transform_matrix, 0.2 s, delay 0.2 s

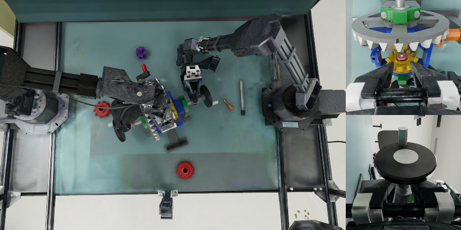R 11 -100 90, -98 -13 14, 14 0 99, 22. L -34 6 148, 4 -14 -99, 93 36 -2, 30. Camera -161 -10 797, 16 -2 -99, -2 -100 2
right matrix: 0.129 0.137 -0.982 0.011 -0.992 0.003 -0.130 -0.100 -0.015 0.991 0.137 0.090; gripper: 0.022
left matrix: -0.362 0.931 0.038 -0.034 0.921 0.364 -0.141 0.006 -0.145 -0.016 -0.989 0.148; gripper: 0.030

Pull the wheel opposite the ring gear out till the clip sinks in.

right matrix: 0.127 0.141 -0.982 0.015 -0.992 0.014 -0.126 -0.111 -0.004 0.990 0.142 0.090; gripper: 0.018
left gripper: 0.029
